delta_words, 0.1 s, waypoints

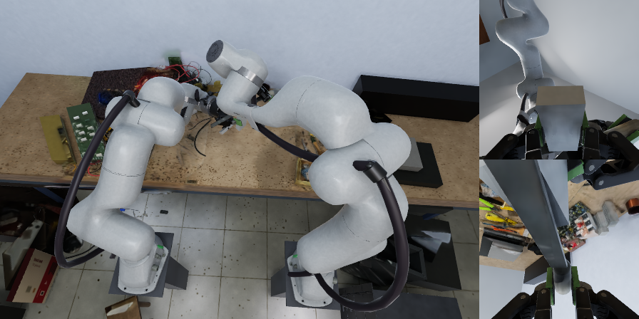R 126 761 716, 54 80 27, -47 2 88, 23. L 35 824 646, 71 -31 -63, 68 4 73, 42. Camera 1109, 2 87 49, 100 -2 0

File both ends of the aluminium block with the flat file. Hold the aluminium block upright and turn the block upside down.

R right 80 away 20 cw 8 tipright 2 close 22 L right 0 tipnear 1 close 40
